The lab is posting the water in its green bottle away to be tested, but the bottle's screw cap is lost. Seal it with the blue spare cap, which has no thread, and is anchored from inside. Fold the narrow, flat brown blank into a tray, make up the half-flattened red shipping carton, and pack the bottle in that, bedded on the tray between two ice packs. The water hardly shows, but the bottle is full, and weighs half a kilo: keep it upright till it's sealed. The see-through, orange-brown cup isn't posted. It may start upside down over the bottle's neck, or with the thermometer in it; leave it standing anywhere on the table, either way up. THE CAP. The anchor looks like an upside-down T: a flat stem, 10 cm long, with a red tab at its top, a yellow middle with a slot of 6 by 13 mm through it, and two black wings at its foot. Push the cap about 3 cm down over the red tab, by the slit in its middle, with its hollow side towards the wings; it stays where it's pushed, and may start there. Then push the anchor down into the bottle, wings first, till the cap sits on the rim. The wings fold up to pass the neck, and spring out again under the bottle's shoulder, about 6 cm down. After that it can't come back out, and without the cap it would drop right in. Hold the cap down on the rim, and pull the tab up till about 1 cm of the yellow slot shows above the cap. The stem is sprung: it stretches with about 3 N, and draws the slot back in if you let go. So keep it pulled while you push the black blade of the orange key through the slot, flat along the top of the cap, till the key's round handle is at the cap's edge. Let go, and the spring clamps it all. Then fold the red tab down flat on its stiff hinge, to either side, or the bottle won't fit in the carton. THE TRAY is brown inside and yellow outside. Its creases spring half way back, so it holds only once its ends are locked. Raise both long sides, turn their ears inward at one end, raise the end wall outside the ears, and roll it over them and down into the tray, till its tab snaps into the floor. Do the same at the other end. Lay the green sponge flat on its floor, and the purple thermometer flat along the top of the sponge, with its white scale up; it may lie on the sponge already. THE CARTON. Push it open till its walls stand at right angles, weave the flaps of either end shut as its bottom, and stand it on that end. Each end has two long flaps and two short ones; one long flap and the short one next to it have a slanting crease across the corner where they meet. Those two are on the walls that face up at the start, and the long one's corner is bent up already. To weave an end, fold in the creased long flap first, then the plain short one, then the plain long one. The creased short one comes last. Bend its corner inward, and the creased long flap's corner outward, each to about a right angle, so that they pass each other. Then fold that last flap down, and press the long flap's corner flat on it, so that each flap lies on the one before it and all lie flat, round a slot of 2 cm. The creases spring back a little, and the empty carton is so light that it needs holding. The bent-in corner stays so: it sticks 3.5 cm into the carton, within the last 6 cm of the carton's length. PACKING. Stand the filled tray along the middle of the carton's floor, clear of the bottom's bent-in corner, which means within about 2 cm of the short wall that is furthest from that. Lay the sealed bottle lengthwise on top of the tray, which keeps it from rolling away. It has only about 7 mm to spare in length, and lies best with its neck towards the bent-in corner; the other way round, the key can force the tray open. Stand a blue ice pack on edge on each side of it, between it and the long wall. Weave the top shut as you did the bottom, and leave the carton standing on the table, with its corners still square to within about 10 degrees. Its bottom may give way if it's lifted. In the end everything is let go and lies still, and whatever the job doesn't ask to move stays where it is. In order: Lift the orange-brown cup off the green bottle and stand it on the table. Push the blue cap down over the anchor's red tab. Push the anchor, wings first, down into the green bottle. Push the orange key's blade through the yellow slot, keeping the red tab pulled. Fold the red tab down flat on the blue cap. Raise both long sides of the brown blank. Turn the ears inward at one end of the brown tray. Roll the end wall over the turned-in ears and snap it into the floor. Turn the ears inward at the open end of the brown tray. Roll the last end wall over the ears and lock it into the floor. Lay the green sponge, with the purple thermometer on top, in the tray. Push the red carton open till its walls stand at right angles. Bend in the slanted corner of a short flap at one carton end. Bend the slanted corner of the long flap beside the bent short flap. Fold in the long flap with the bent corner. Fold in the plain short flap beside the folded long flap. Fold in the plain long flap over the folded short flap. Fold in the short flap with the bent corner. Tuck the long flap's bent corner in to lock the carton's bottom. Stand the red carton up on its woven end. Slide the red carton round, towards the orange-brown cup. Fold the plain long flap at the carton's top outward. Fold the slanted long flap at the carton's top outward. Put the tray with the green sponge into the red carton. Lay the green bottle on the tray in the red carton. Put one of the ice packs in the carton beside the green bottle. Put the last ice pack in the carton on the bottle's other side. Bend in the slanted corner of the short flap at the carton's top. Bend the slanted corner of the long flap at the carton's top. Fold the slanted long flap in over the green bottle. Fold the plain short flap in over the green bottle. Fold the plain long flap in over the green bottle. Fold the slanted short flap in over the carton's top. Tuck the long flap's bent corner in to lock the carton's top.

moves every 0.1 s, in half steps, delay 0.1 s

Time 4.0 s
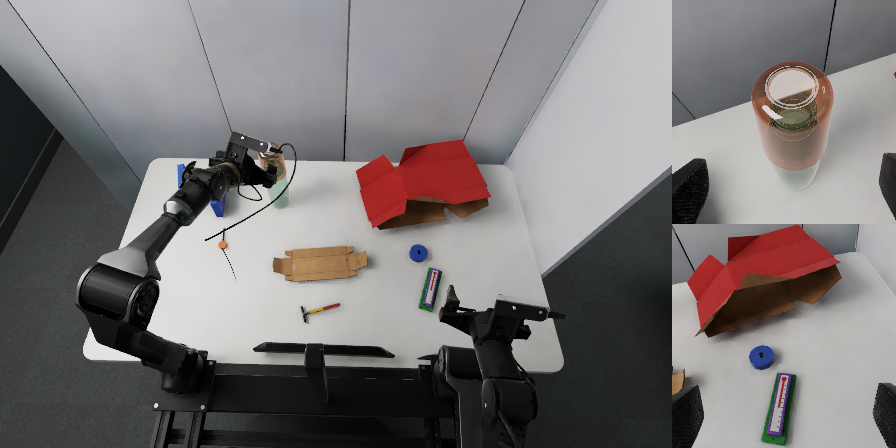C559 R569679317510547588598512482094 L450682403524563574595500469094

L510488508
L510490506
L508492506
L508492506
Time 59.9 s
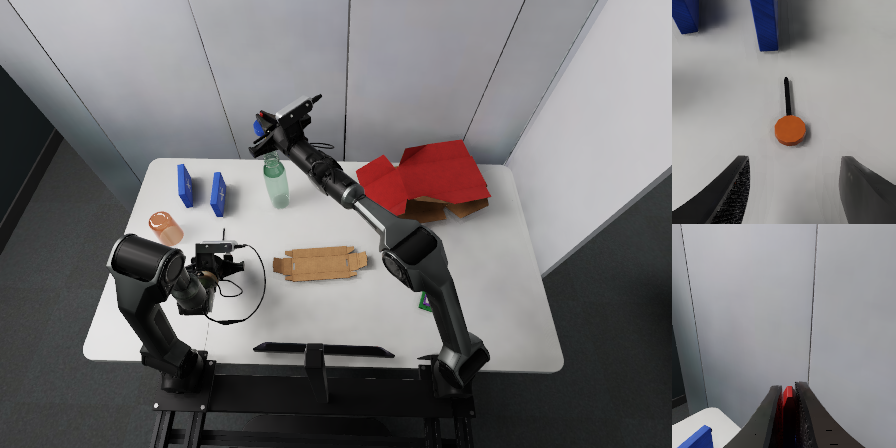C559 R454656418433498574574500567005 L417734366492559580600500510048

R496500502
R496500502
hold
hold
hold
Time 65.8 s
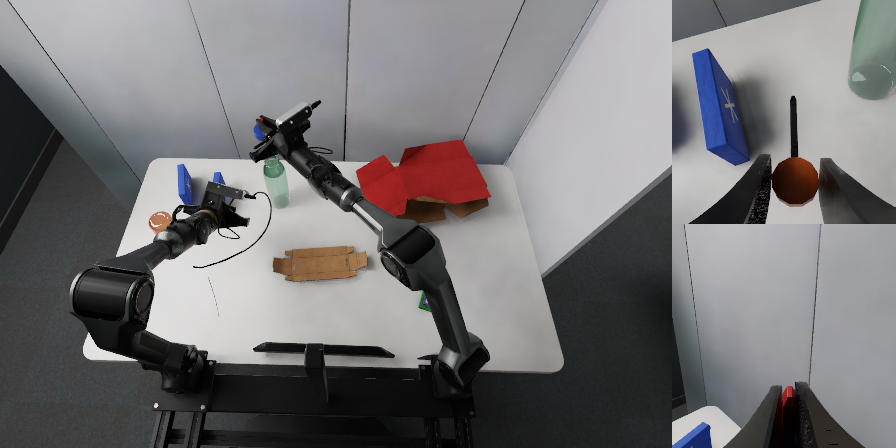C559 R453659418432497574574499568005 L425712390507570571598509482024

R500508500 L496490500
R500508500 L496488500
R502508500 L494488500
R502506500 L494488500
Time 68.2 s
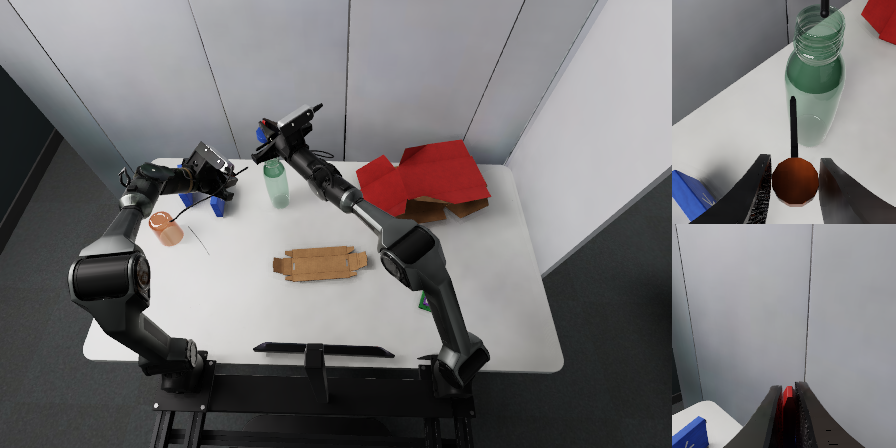C559 R455662419434499575575500566005 L432690400549565558576500435024

R500494494 L512474499506520492490
R500494496 L512476499506518492490
R500494496 L512474501506520492490
R500494496 L512472501506520494490
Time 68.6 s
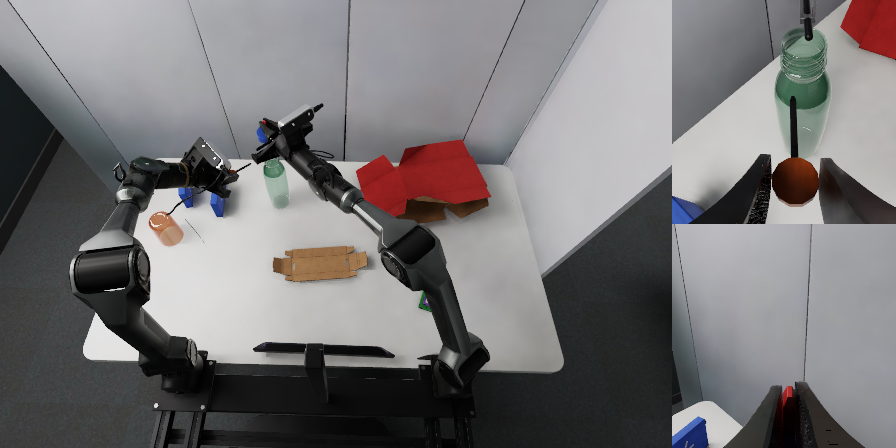C559 R455662419434499575575500566005 L433687401556562555570500428024

R500494496 L512472501506520494490
R500494496 L510476500506518494490
R500496496 L508482496504512494490
R500496498 L506486494502508494490
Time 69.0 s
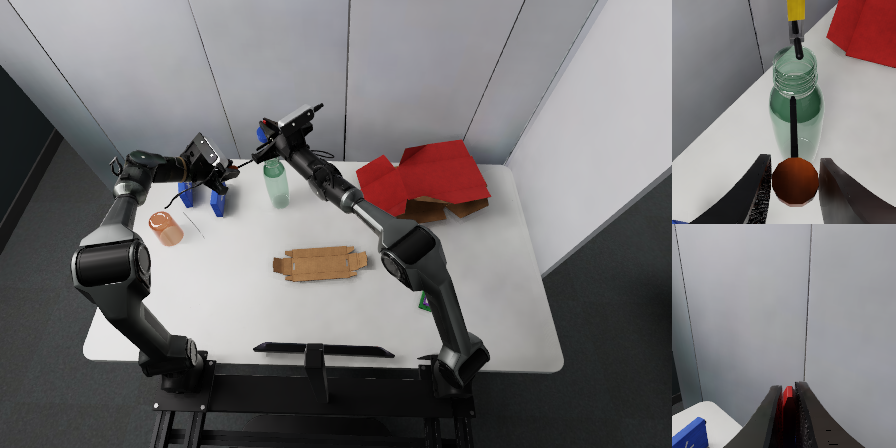C559 R455662419434499575575500566005 L434685403561560551564501423024

L504488494500506496490
L504488496500504496490
L504488496
L504490494
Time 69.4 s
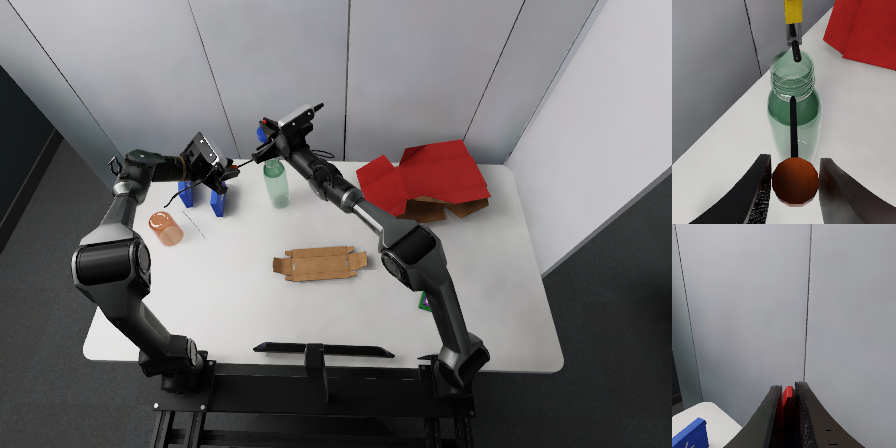C559 R455662419434498575575500566005 L434685403562560551563501422024

L504490494
L504490494
L504490494
L504490494
L502492496
L502492498
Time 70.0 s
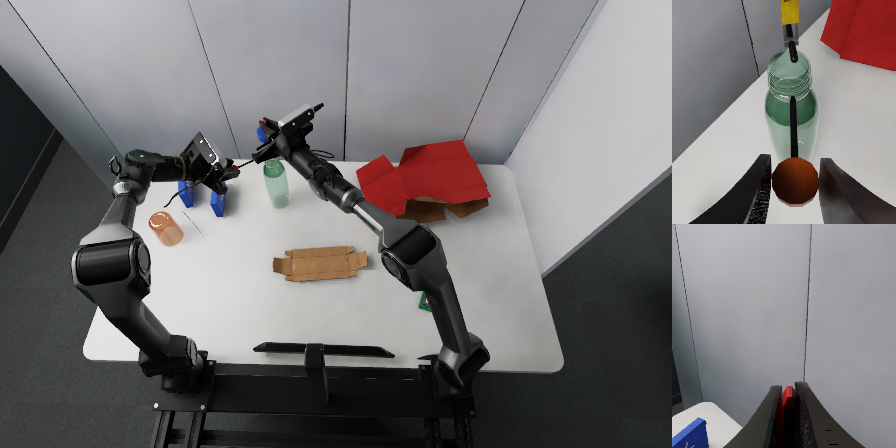C559 R455662419434498575575500566005 L435684402563559550562500422024

L500494500
L500496500
L500496500
L500496500
hold
L502496500
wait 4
L502500500
L504506498
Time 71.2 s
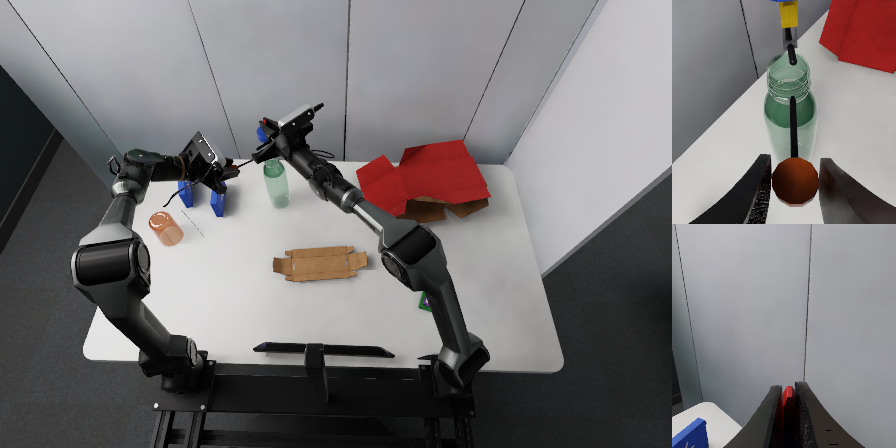C559 R455662419434498575575500566005 L435684402564559550562500421024

L504510498
L504510498
L504512498
L502510498
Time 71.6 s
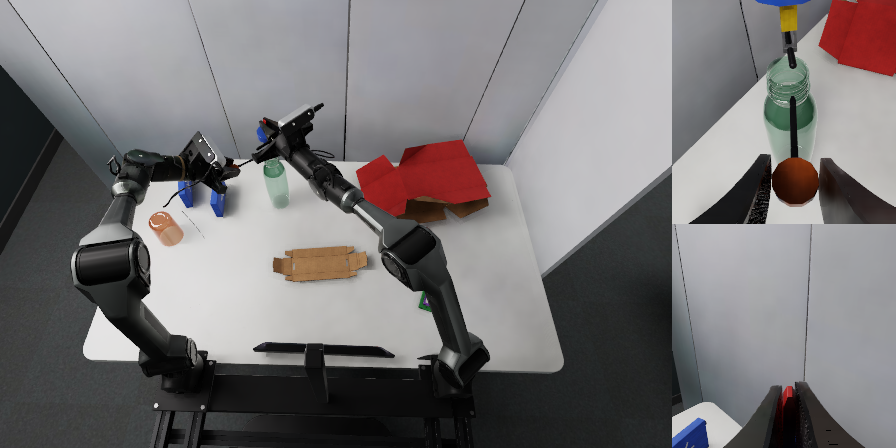C559 R455662419434498575575500566005 L435683402564558550562500421024

L502510498
L500510498
L500510498
L500510498
L502510498
L502510498
L500510498
L500508500
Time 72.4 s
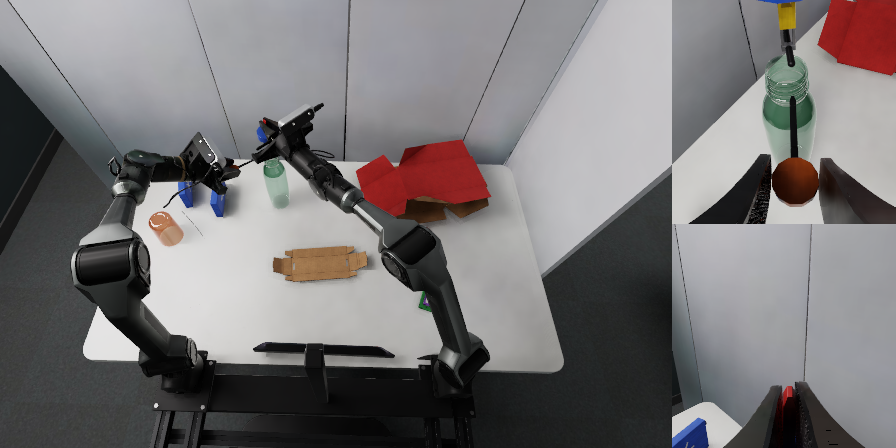C559 R455662419434498575575500566005 L435684402564558550562499421024

L500508500
L500506500
L500506500
L500506500
L498506500
L500504500
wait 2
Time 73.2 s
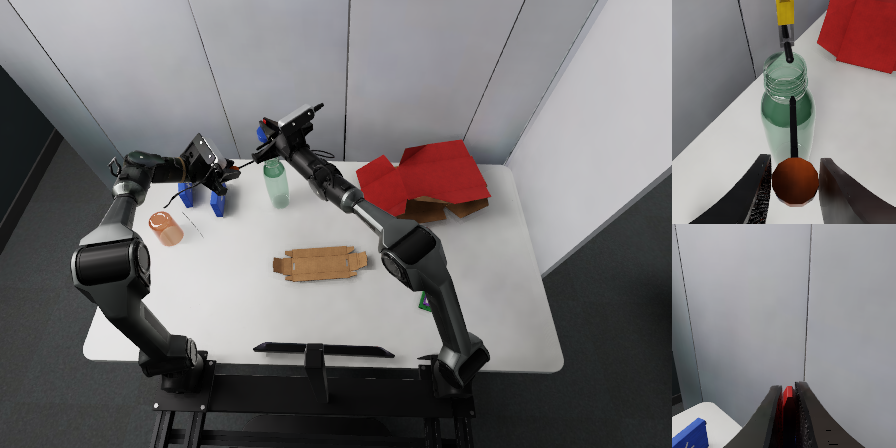C559 R455662419434498575575500566005 L435685402564559550562499421024

hold
hold
hold
hold
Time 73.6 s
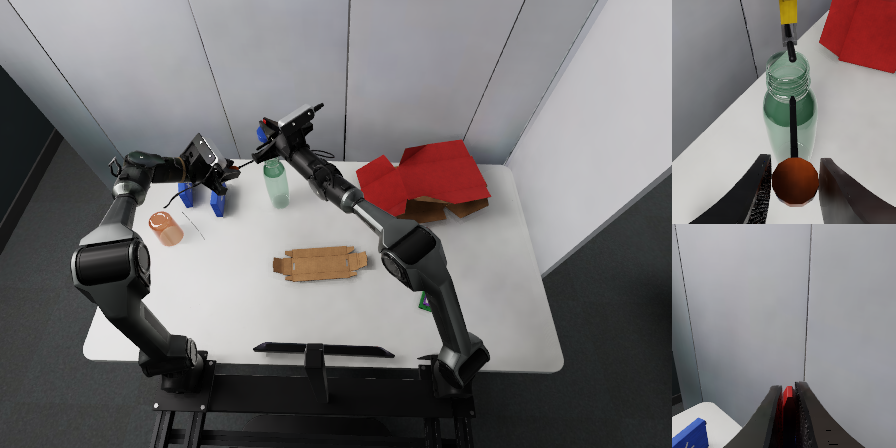C559 R455662419434498575575500566005 L435685402564559550562500422024

R498508500498500498496 L510504508502498498490
R494514502498500496496 L519508513504492496490
R492520504498500494496 L515506511502494496490
R492528506496500492496 L506504508
R492532506496500492496 L500498504
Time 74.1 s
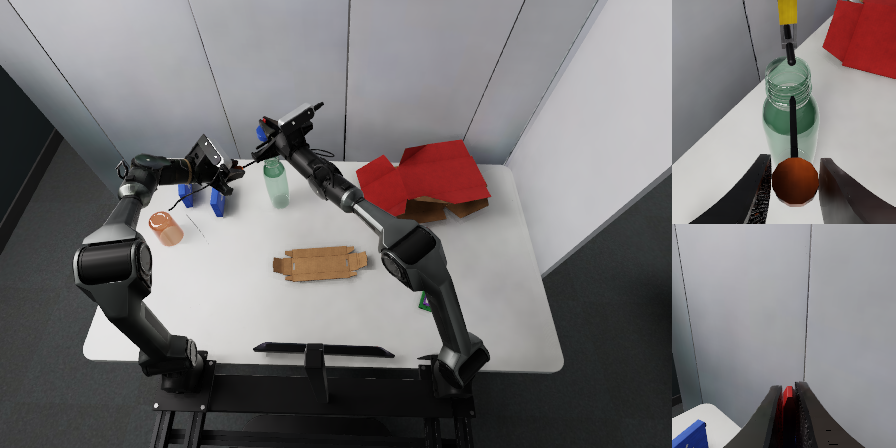C559 R455661419434498575575500566005 L437686403563557552564500423024

R492534504496500494496
R494540504496500494496
R494548504
R494558504
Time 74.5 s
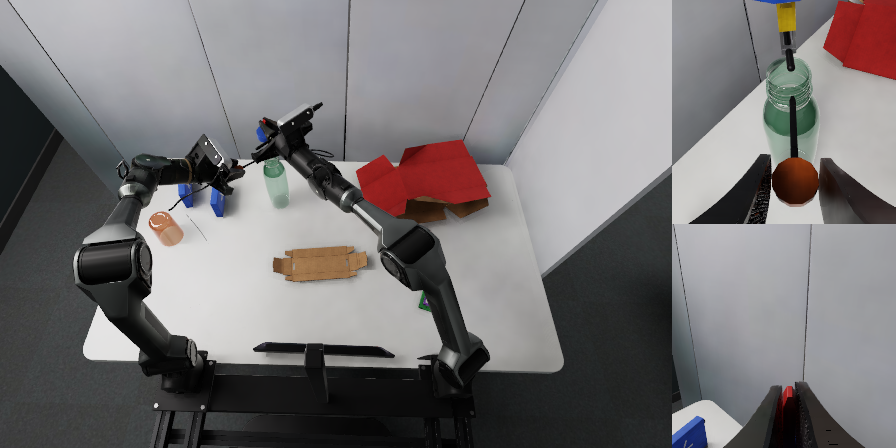C559 R455662419434500575575500566005 L437686403563557552564500423024

R494566502
R494574502
R494576502
R494578502
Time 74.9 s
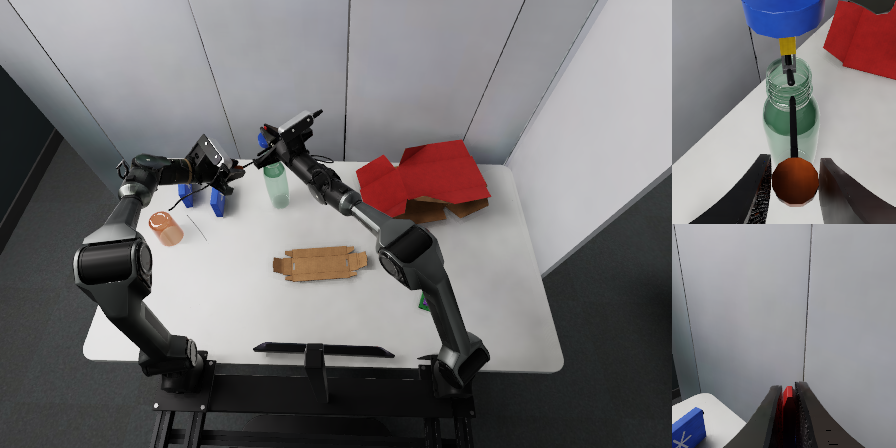C559 R454668419434499575575500566005 L437686403563557552564499423024

R496580504
R496574504496500494496
R498554502
R498542502
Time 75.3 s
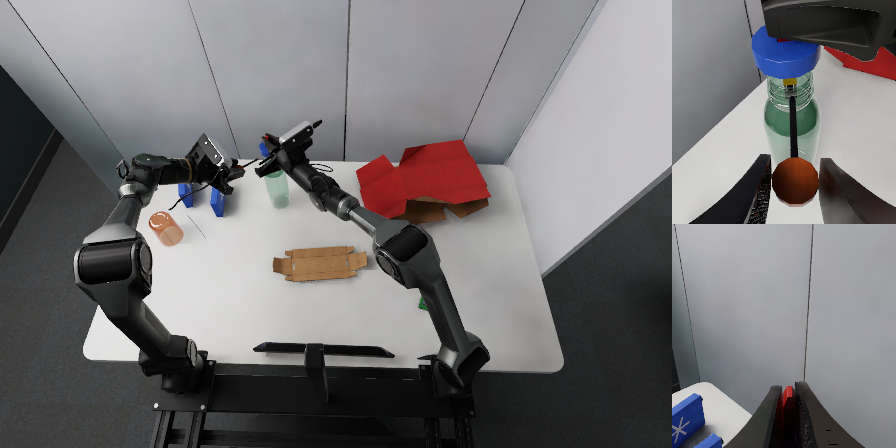C559 R454676420434501575575500566005 L437686404563557552564499423024

R500538502
R500542502
R498546502
R498550502
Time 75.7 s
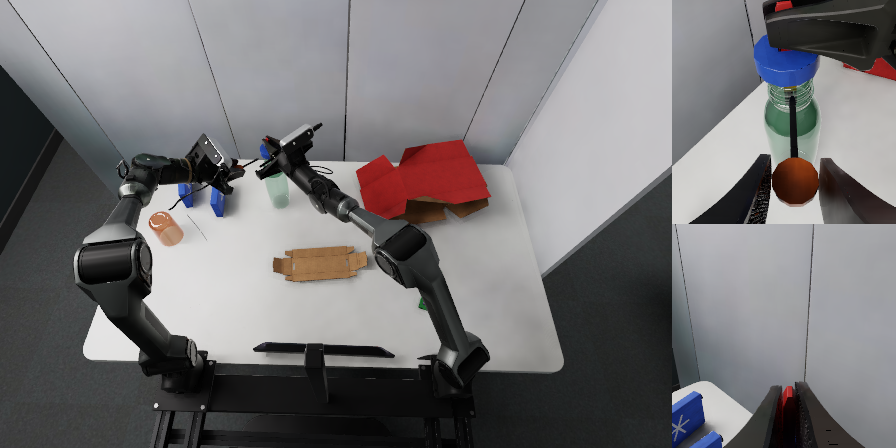C559 R454678419434500575575500566005 L437686404563557553564499423024

R500548502
R500540502
R500532502
R500526502
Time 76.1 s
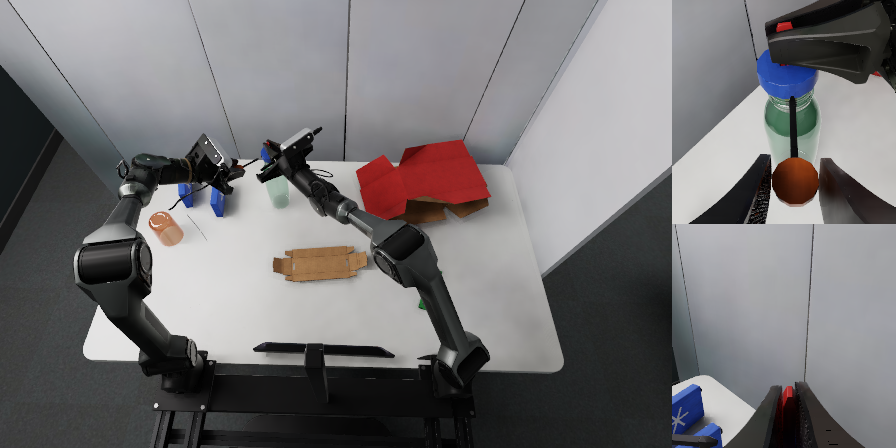C559 R454681420434501575575500566005 L437686404563557553564500423024

R500524502
R500524502
R500522500
R500520500
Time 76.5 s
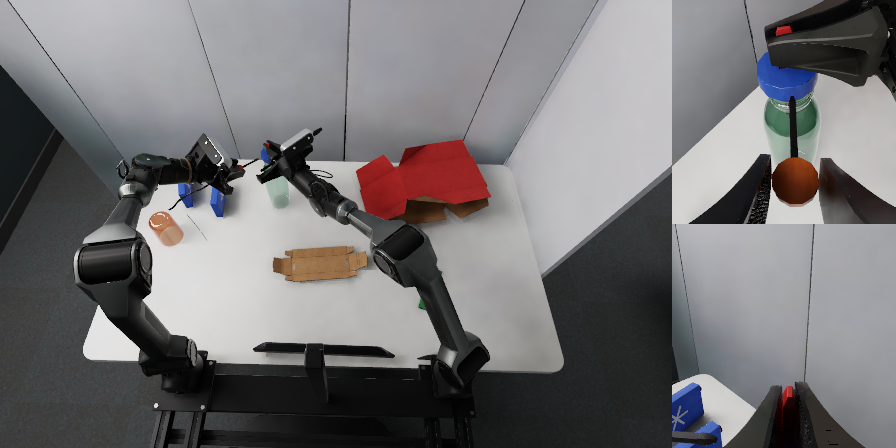C559 R454682420434501575575500566005 L437686404563557552564499423024

R500520500
R500518500
R500518502
R500518502
R500518502
R500518500
R500516500
R500514500
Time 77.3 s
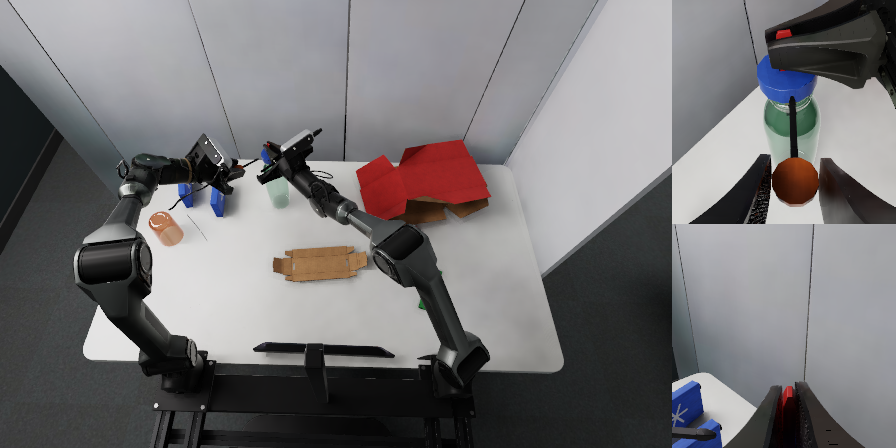C559 R454683420434501575575500566005 L437686404563557552564499423024

R500514500
R500514500
R500514500
R500514500
R500512500
R500510500
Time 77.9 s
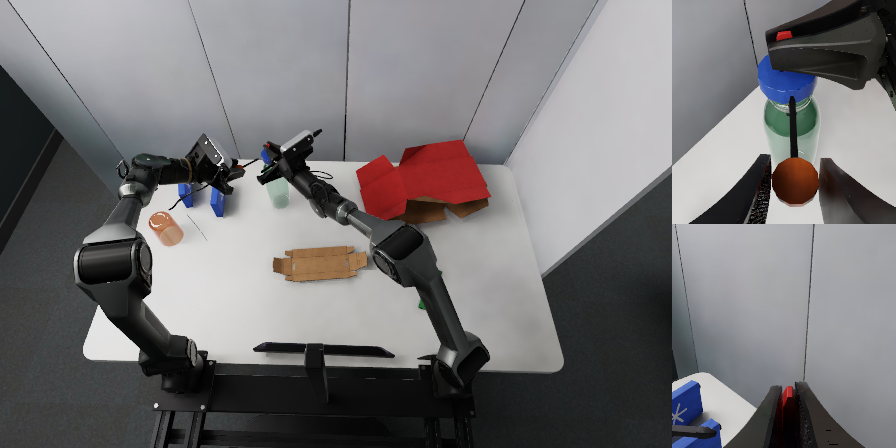C559 R454683419434501575575499566005 L437686404563557552564499423024

R500510502
R500510502
R500510500
R500508500
R500508500
R500508500
R500508500
R500508500
R500508500
R500506500
R498506500
R498506500
hold
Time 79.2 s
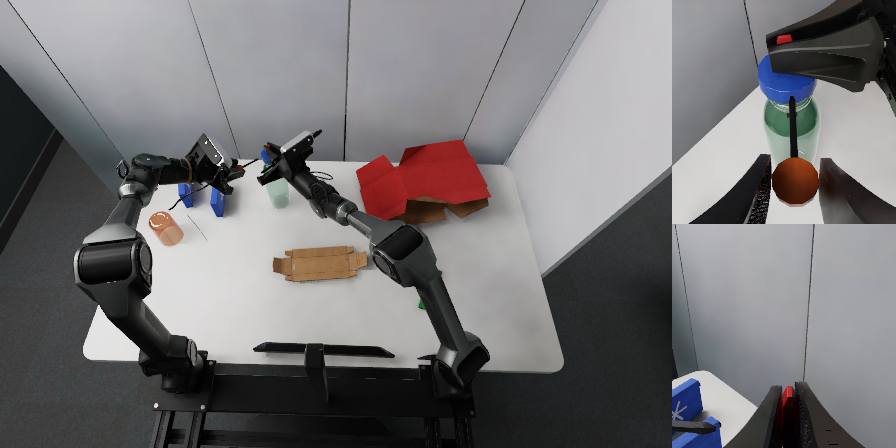C559 R454684419434501575575499566005 L437686404563557552564499423024

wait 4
L508502510
L517502517
L521504521
L523506523
L519510521
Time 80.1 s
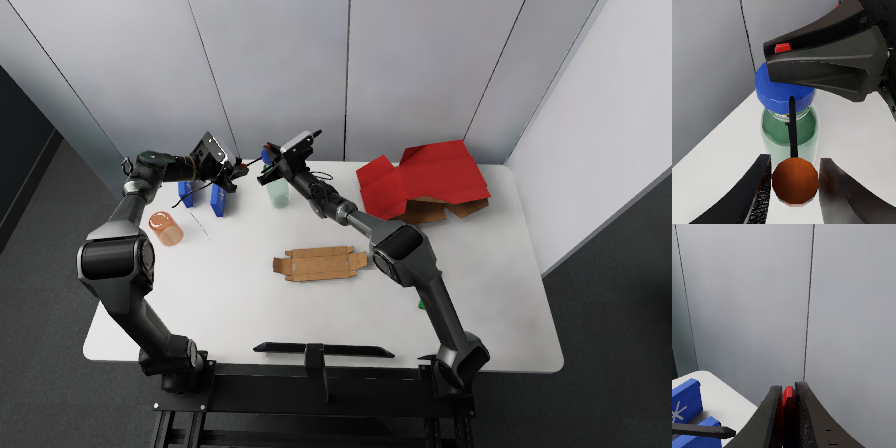C559 R454684420434501575575499566005 L440686405564557551563498422024

L515514519
R502494500500502500496 L507510516
R502488498 L503506512
R504482498502500502496 L498506506
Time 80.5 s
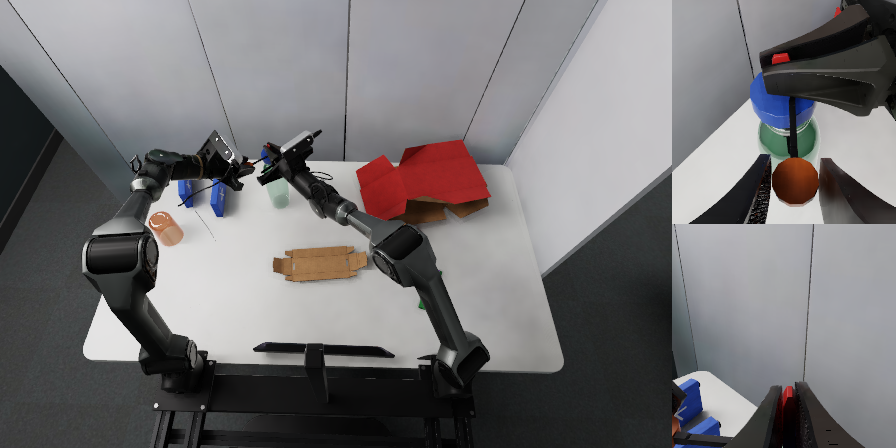C559 R454684420434501575575499566005 L443687407565556551563498422024

R504474498 L498506504
R504468496 L498506504
R502462494504500502496 L498506504
R502462494506500504496 L496506504
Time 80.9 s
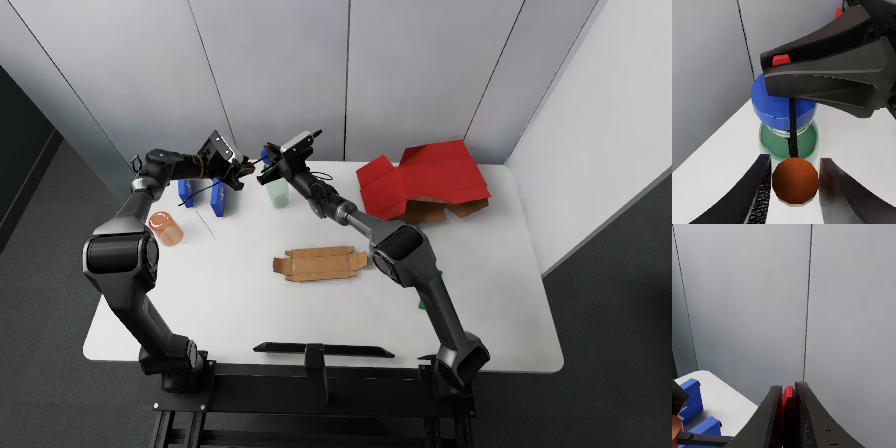C559 R454684420435502576576500565005 L443687408565556551563498422024

R502462494506500504496 L496506504
R502462496506500504496 L496506504
R504462496506500504496 L496506504
R504462496506500504496 L498506502
R504462496506500504496 L498506502
R504464496506500504496 L496506502
R504464496506500504496 L496506502
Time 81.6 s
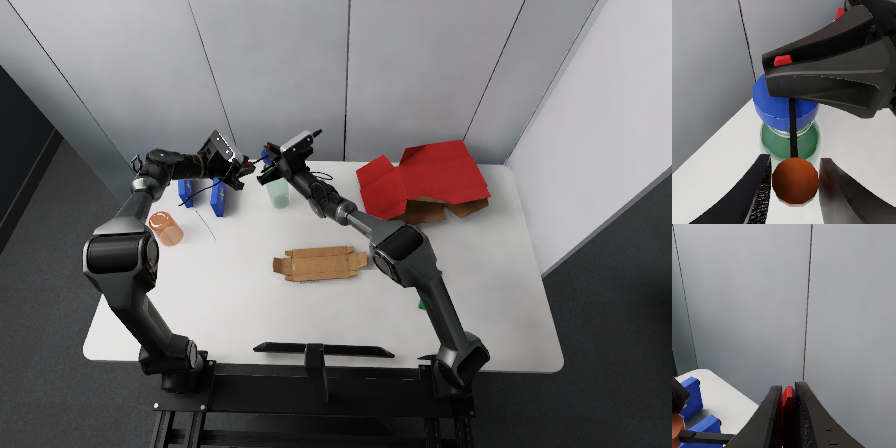C559 R454684419435503576576500565005 L443687408564556552563498423024

R502464496506500504496 L496506502
R502464496508500504496 L498506502
R502464496508500504496 L496506502
R504464496506500504496 L496506502
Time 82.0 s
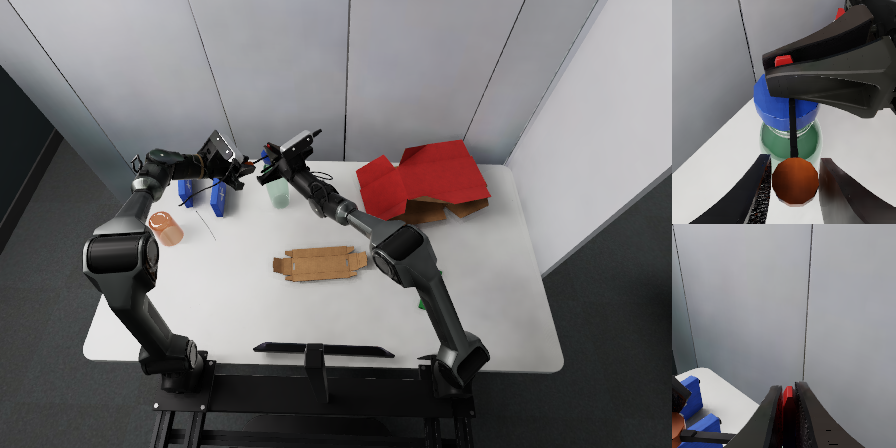C559 R454684419435503576576500565005 L443687408564556552563498423024

R504464496506500506496 L496506502
R504464498506500506496 L498506502
R504464498506500506496 L496506502
R502464496506500506496 L496506502
R502460496508500506496 L498506502
R502454496508500508496 L498506502
R504450496508500508496 L498506502
R504446496510500508496 L498506502
R504444496510500509496 L498506502
R504442496510500509496 L498506502
R504442496510500509496 L498504500
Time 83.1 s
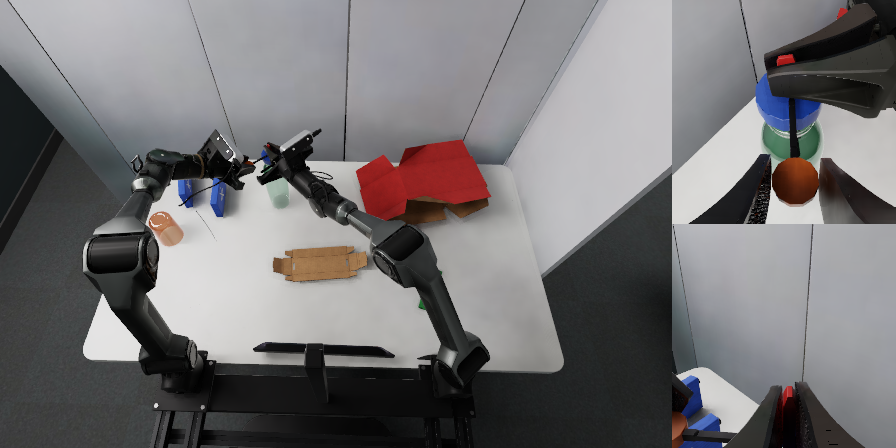C559 R454683419435503576576499565005 L443687408564556552564499423024

R504440496510500509496 L498504500
R502440496510500508496 L498504500
R502438496510500509496 L498504500
R504440496510500508496 L498504500
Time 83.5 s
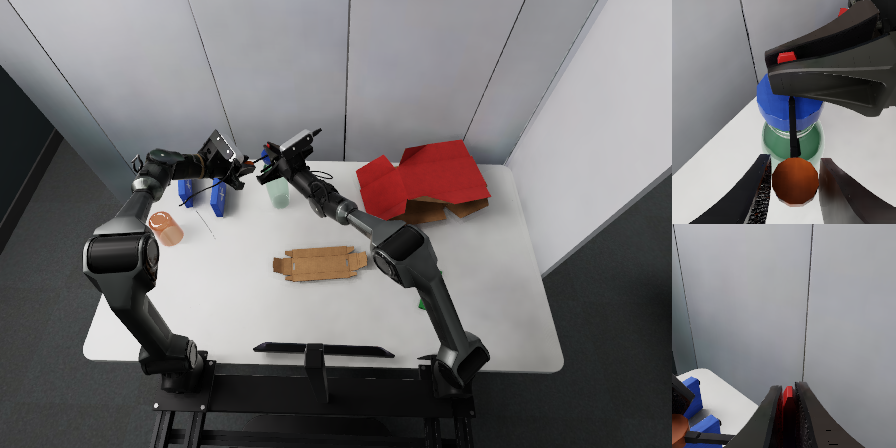C559 R454683419435503576576499565005 L443687408564556552564499423024

R504442496510500508496 L498504500
R504444496510500508496 L498504500
R502446496510500509496 L498504500
R502446496510500509496 L498504500
